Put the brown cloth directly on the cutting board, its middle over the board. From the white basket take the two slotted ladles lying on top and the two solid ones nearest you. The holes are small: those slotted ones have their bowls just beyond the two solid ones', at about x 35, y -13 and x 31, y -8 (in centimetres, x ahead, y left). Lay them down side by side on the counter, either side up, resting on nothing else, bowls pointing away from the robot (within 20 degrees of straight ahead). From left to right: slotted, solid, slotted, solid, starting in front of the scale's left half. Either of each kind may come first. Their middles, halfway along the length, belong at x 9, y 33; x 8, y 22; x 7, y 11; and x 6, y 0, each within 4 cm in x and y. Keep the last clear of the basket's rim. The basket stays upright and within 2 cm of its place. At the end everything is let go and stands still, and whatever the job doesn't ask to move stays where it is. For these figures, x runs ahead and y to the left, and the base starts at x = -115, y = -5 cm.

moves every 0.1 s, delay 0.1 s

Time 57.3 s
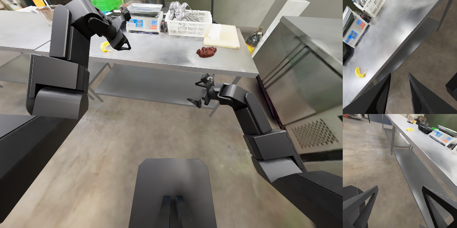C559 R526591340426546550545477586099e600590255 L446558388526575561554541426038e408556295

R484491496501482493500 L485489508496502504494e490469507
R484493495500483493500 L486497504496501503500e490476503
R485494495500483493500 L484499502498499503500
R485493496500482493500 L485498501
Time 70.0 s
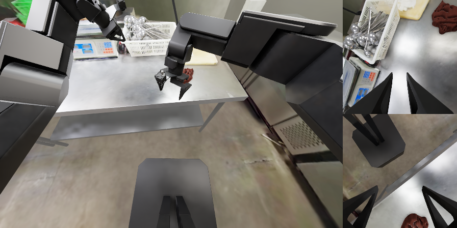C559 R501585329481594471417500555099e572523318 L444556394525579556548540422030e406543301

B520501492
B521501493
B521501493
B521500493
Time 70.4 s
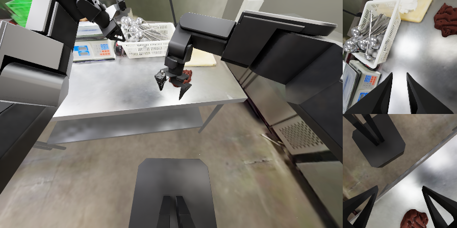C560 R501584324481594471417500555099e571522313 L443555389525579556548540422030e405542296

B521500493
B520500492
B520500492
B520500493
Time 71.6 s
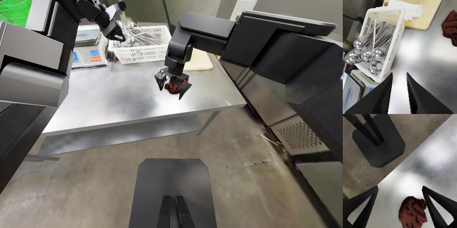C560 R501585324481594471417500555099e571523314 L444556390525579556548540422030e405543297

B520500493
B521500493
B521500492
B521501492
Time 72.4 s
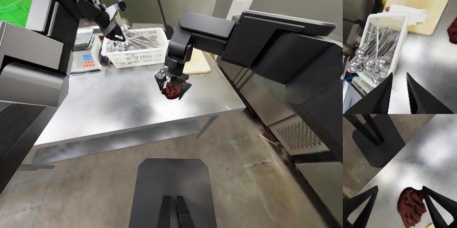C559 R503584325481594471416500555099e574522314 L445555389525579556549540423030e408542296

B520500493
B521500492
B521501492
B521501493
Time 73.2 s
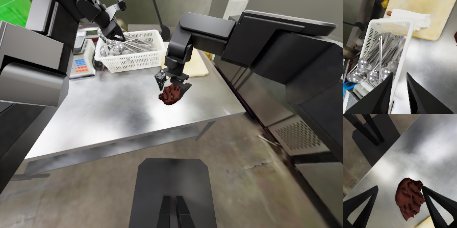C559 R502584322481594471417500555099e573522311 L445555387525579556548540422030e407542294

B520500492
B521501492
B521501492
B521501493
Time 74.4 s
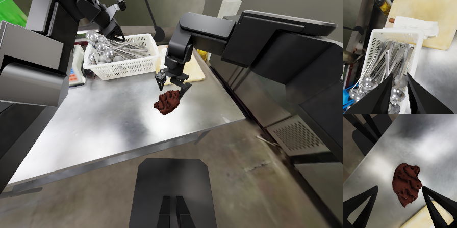C559 R500584328481594471417500556099e571522317 L443555394526579556548540422030e404542301

B516500495
B511499497
B506499498
hold
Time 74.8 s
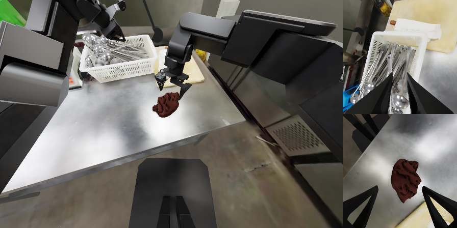C560 R497582323482594471415500553099e568520313 L438553386524579557550540423030e402540292

hold
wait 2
R497507502500501500500
R495513504500502500500
R490523504498504501500
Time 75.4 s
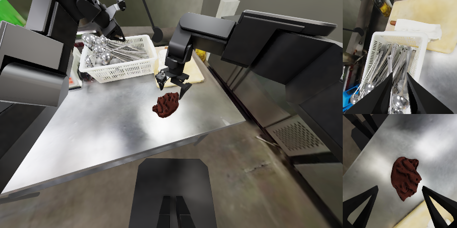C560 R497583324482595473416500554099e567521313 L438553386524579557550540423030e402540292

R486531502497504502500
R486532499497503502500
R489528498497502502500
R492526497
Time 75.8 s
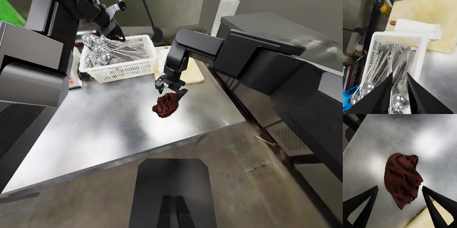C560 R494594326481594473418500558099e564530312 L438553386524579557550540423030e402540292

R493526495
R493525493e493509499
R493522492e492501500
R500517495500498497500
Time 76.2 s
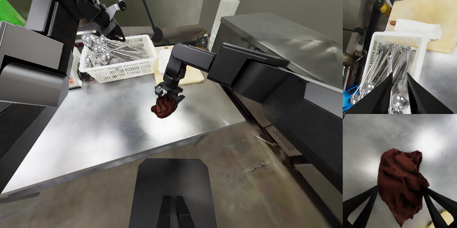C560 R492603326477593471419498559099e563537312 L438553386524579557550540423030e402540292

R501514496
R501512495499499498460
R501510495499500498460e496496501
R502510494499500498460e497496501
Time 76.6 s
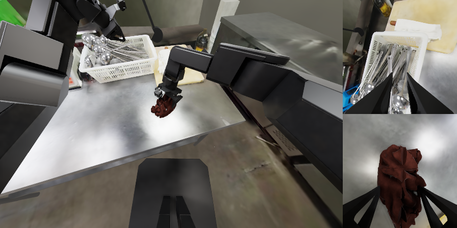C560 R491605326476593472419497559076e561535312 L438553386524579557550540423030e402540292

R507511495499499497460
R506510496499499497460
R506512495500499497461
R506513494499500497473
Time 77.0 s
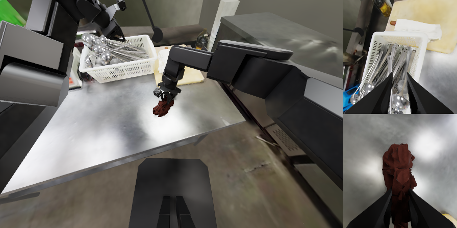C560 R490604326476593471419497559028e561533312 L438553386524579557550540423030e402540292

R506513494499500497473
R505513494499500497473
R505504494498501497490
R505495494498502498490
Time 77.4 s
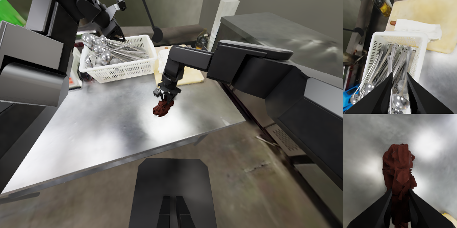C560 R490604326477593472419497559028e561532313 L438553386524579557550540423030e402540292

R505480497498505499490
R505465502499507500490e510458504
R510461515502511499490e511445504
R514462518503513498490
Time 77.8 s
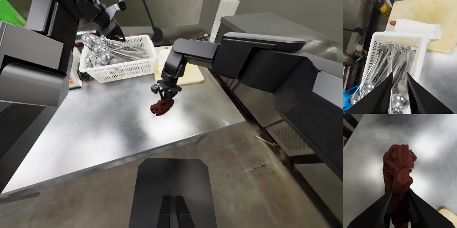C560 R490595325474592470425500566028e563526313 L438553386524579557550540423030e402540292

R513476516501514499490
R514486512499513499490
R510489511499511500490
R509487510500509500490
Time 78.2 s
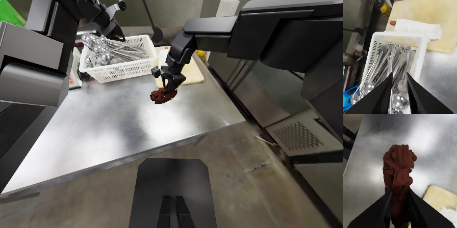C560 R493585331469592476439500579028e567512313 L438553386524579557550540423030e402540292

R506491507499507500490
R506495504499504499490
R503498501
R503499501
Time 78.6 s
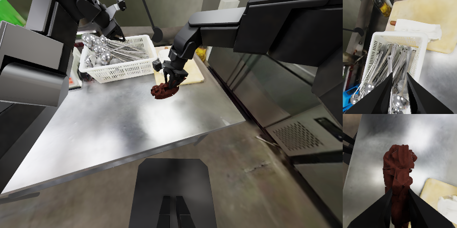C560 R495581333468592478445500584028e568508313 L438553386524579557550540423030e402540292

R502499500
R502499501
R502499501
R502499501
R502500500
R502500500
R502500501
R502499501
R502499501
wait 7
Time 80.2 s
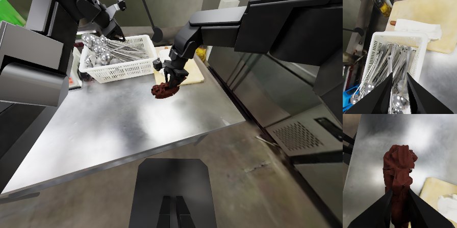C560 R495581334468592478446501584027e569508313 L438553386524579557550540423030e402540292

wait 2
R502500504501503501490
R504500509501506501490
R508499516500510502490
R509499521500514502490
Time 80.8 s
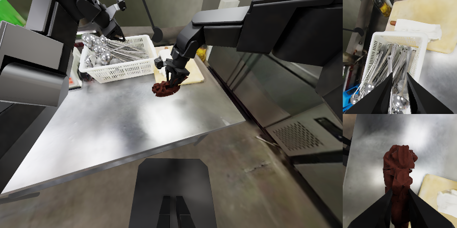C560 R496581336465592481451499587027e571508312 L438553386524579557550540423030e402540292

R513499528500517502490
R517500533501519502490
R516499535501520502490
R515500532501519502490
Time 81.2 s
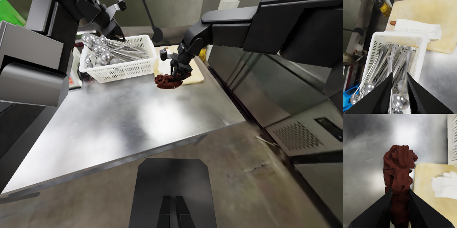C560 R500580347458590491473497596027e575508312 L438553386524579557550540423030e402540292

R514501532501519502490
R514501530500519503490
R515501531500520503490e510512498 Le496495499
R515503530500520503490e509514499 Le496495499
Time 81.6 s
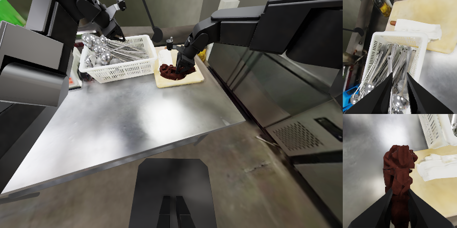C560 R505578360455589505500495600027e578508311 L439553386524579557550540423030e402540292

R513503530499519504490 L496499500
R513502530500518503490 L494498500
R513500532501520503490 L495498500
R512502529500519503490 L496499500
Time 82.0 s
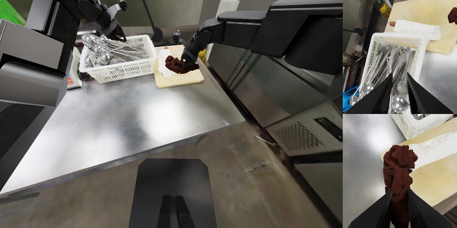C560 R511578373454587518527494596027e580511310 L439553386525579556550540423030e402539292

R513504528499519503490 L496499500
R512505529500519503490 L496499500
R508506524500518503490e497515501 L496499500
R504508520500517504490e496517501 L496499500
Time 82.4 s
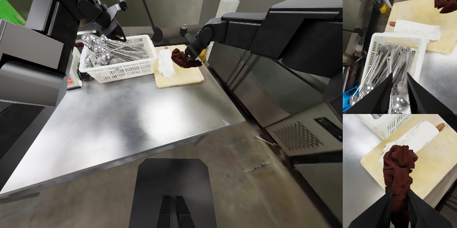C560 R518577385459585532554495584027e580513310 L439553386525579556550540423030e402539292

R499513518500514504490 L496498500
R500517519499512502490 L496499499
R498523520500511503490 L496499500
R499530519500512503490 L497499500
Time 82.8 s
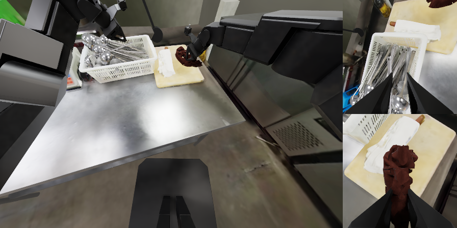C560 R521581394463584540570496572027e578518311 L439553386524579557550540423030e401539292

R500533513499511502490 L497499500
R498530509499509501490 L497499500
R495520506499506501490 L497499500
R494515504499504501490 L498499500
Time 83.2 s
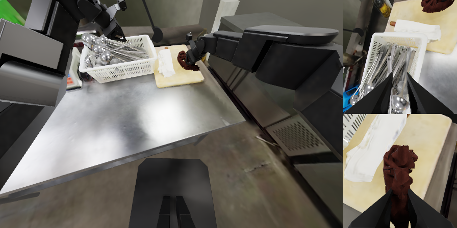C560 R524591399468583545579497561027e572524312 L439553386524579557550540423030e401539292

R493509502500502502540 L498499500
R493507499499501501540 Le496496498
R492505497499500501540 Le496496498
R491504498499499501540 L498499499
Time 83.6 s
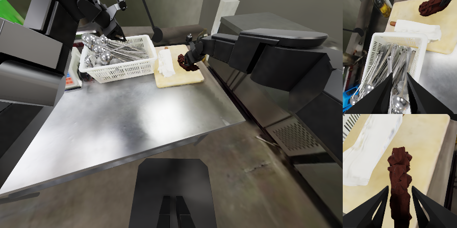C560 R524593401469583547581498558058e570525313 L439553386524579557550540423030e401538292

R491504497499499501535
R491504498500500501522
R490504497500499501508
R491505496
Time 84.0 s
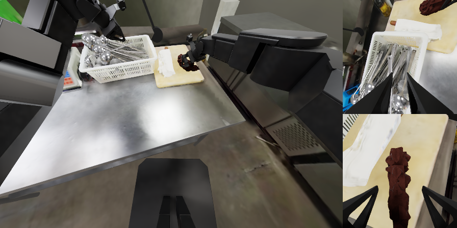C560 R525593401469583547582498557098e569525313 L438553386524579557550540423030e400538292

R491505496
R492505496
R493497494 L491500498500499501500
R495490491 L483500496499498503500
R497479488 L470499494498497504500
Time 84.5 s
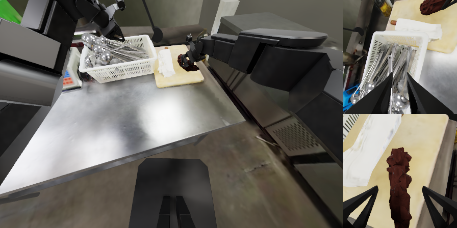C560 R524593400469583547582498558099e571525312 L436553386523579557551540424030e400537291

R503469490 L465498493497497505500
R500471493e522493495 L472497496498497504500
R497472489e522495494 L472502499498496504500
R498472484 L471509499496496505500
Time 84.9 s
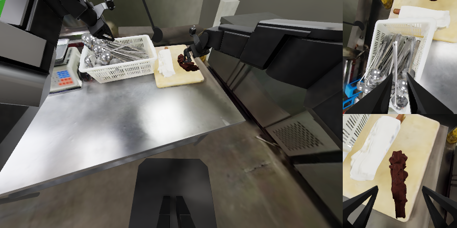C560 R526582398470583547582498557099e580521311 L425552384516582556551541425030e395535289

R501477484 L473508500496496504500
R502474488 L480513506498497502500
R499477488 L490517510
R499481488 L496521509
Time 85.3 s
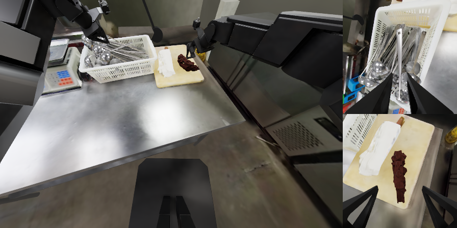C560 R529574393469583547582498557099e588518308 L416556385510583554552542425030e394533288

R499489493 L500514506
R498490495 L504510506
R498491494 L509509508
R499490494 L510511508
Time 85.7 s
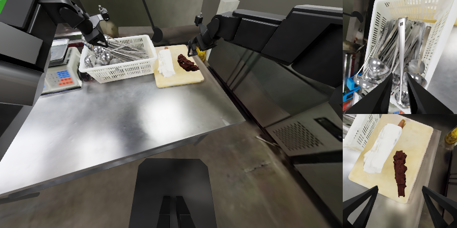C560 R530570390469583546581498558099e591516307 L413561386509584554553542426030e394533288

R500490496 L512510508
R498492496 L511508507
R497495497 L510505505
R498494497 L509506505
